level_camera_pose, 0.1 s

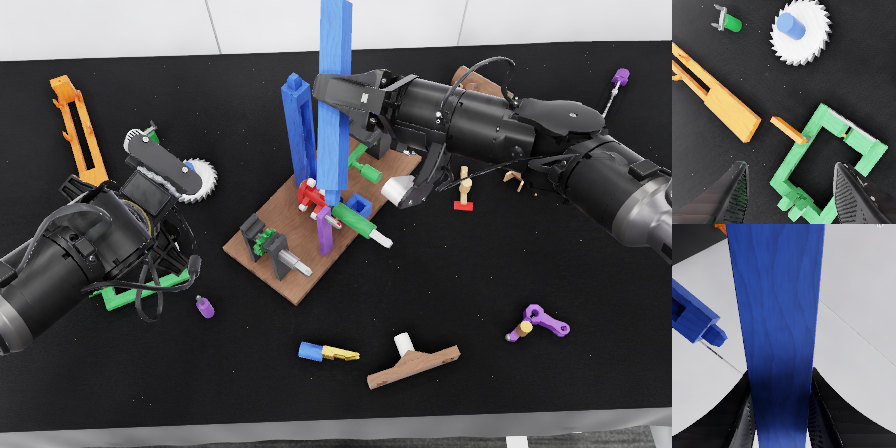R -9 423 370, -87 17 46, -41 -76 -51, 24. L -241 562 302, -25 83 50, 75 49 -44, 46. Camera 704, -2 88 47, 100 2 0
R498606342413517546459424449024 L440641325475583550575549456046

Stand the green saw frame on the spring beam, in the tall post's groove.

R498606343413517545459424449000 L437642325475586545585542468047
